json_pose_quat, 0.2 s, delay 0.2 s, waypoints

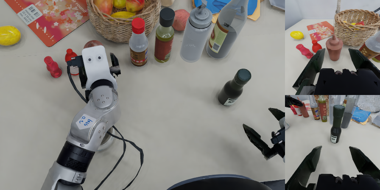R 245 -221 81, 83 35 -43, 39 -92 0, 69. L 442 125 91, 91 10 -39, 10 -99 -2, 59. Camera 99 58 668, 37 -4 -93, -12 -99 0
{"right": {"position": [0.245, -0.221, 0.081], "rotation": [0.106, -0.830, -0.167, -0.522], "gripper": 0.069}, "left": {"position": [0.442, 0.125, 0.091], "rotation": [0.037, -0.833, -0.038, -0.551], "gripper": 0.059}}

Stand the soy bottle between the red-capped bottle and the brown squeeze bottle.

{"right": {"rotation": [0.106, -0.830, -0.167, -0.521], "gripper": 0.070}, "left": {"position": [0.410, 0.085, 0.099], "rotation": [-0.008, -0.840, 0.041, -0.541]}}
